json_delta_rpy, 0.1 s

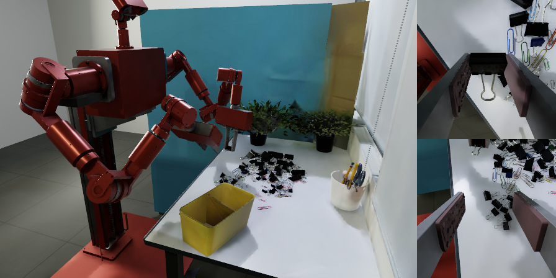R 352 -29 160, 15 71 -69, 98 -21 0, 47. L 373 161 96, -6 -13 -99, 92 -40 0, 31. Camera 667 -928 544, -32 88 -34, 94 34 0

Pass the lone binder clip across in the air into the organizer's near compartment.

{"right": {"grip": 0.48}, "left": {"position": {"x": -3.0, "y": -25.0, "z": 8.0}, "rotation": {"roll": -1.7, "pitch": 0.7, "yaw": 2.1}, "grip": 0.00}}
